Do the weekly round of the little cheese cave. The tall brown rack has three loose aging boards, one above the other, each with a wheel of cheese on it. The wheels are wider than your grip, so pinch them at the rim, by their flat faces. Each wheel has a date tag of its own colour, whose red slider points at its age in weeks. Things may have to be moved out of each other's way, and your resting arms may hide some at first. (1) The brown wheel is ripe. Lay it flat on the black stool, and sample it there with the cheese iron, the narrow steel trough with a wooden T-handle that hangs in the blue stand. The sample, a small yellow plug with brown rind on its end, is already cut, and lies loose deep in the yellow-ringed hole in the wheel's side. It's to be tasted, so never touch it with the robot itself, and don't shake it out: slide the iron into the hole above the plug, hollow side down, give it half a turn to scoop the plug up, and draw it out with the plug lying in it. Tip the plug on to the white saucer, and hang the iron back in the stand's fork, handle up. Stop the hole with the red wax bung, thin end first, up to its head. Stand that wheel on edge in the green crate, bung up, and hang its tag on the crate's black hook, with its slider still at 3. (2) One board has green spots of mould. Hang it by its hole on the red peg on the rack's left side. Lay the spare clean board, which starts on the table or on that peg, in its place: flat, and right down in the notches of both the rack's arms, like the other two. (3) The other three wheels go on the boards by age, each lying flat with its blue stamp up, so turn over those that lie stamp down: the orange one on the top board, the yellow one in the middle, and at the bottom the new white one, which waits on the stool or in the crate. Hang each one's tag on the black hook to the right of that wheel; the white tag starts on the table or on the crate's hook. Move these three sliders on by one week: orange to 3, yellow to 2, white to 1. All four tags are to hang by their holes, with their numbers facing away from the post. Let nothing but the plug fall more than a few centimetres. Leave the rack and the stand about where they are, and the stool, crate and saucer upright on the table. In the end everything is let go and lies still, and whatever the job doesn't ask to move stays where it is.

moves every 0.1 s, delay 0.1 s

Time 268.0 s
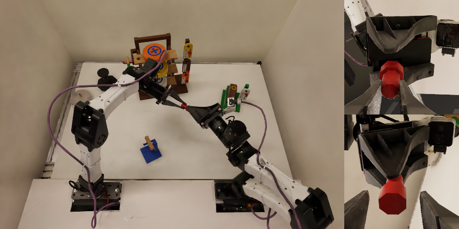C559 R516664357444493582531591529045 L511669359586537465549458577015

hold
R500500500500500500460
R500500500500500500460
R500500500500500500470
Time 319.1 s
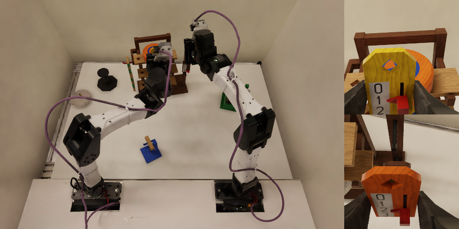C559 R520656423483544588598499519039 L482641407485485598599505515040

R495514513499500499490
R495514513
R496514512
R497512511
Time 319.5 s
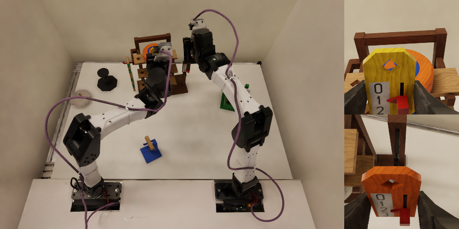C559 R519657425483543589598499519039 L482641407485485598599505515040

R497511508
R497511506
R498511506
R498512506
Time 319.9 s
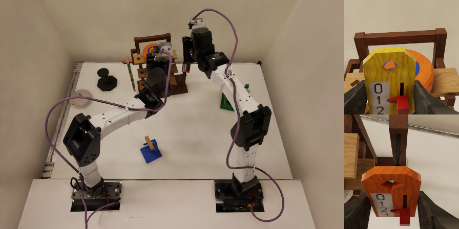C559 R518657426483543589598499519039 L482641407485485598599505515040

R498513506
R498512505
R499507504
R500501502
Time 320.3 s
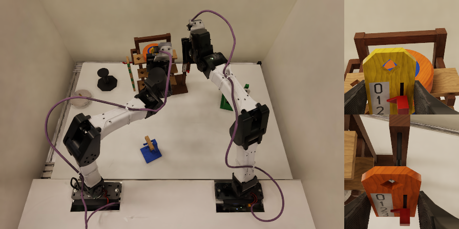C559 R518661427484545588598498519039 L482641407485485598599505515040

R500498501
R500497500
R500498500
hold
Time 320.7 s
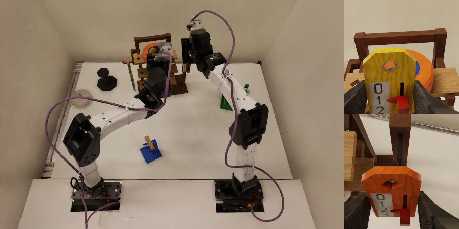C559 R518660428483544588598499519039 L482641407485485598599505515040

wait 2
R501501502
R501502504
R500502505
R499504507
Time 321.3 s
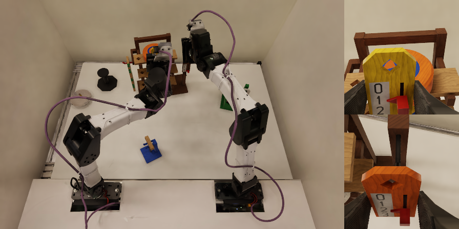C559 R518660428484544588598499519039 L482641407485485598599505515040

R497506508
R497509508499500500490
R497509509
R497508509
